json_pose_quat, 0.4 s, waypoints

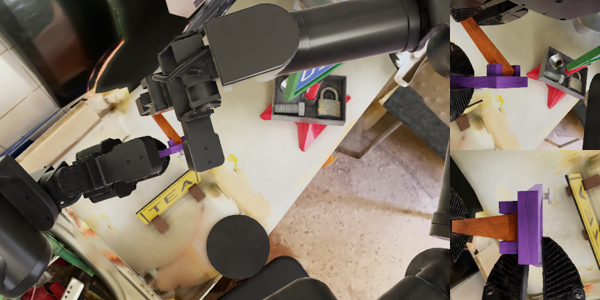R 489 -78 284, 38 19 -91, 18 95 27, 14. L 405 -37 288, 9 -62 -78, -92 25 -31, 10. Camera 146 6 1040, 25 -18 -95, -57 -82 0
{"right": {"position": [0.489, -0.078, 0.284], "rotation": [0.182, 0.115, 0.969, 0.118], "gripper": 0.014}, "left": {"position": [0.405, -0.037, 0.288], "rotation": [0.148, 0.533, -0.778, 0.299], "gripper": 0.010}}

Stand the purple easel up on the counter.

{"right": {"position": [0.489, -0.079, 0.287], "rotation": [0.193, 0.116, 0.967, 0.118], "gripper": 0.030}, "left": {"position": [0.405, -0.037, 0.289], "rotation": [0.149, 0.534, -0.778, 0.297], "gripper": 0.000}}
